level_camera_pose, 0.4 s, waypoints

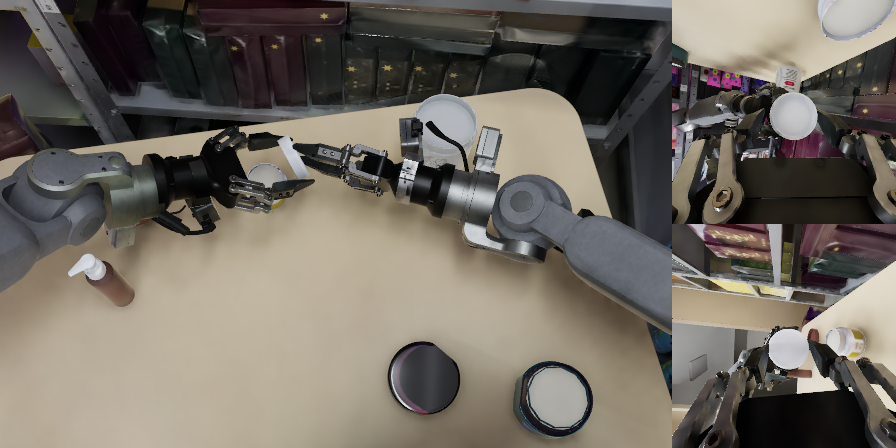R -41 786 406, -96 3 29, 9 97 21, 58. L -50 791 399, 87 36 34, -41 15 90, 72. Camera 928, 0 93 37, 100 0 0
R490697351404503529509597521058 L487698350587536534459515590072

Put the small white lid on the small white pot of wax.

R495696354404504527510597523045 L480695348586536535457516589072
